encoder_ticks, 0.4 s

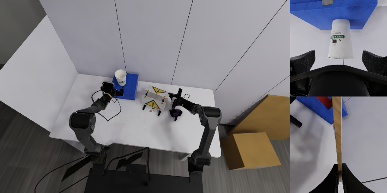R joints 2 120 -55 -54 -56 -36, 466 -137 112, 66 69 -29, 55 -19 81, 4. L joints -1 93 -40 24 -32 -17, 443 257 206, 91 -21 -35, 22 98 -1, 99. Camera -171 22 1090, 52 2 -85, 8 -100 2
2069,3415,1418,1434,1417,1633,4,2036,3107,1592,2317,1681,1859,99

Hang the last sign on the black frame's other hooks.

2064,3422,1406,1338,1466,1824,0,2044,3079,1608,2321,1688,1845,100
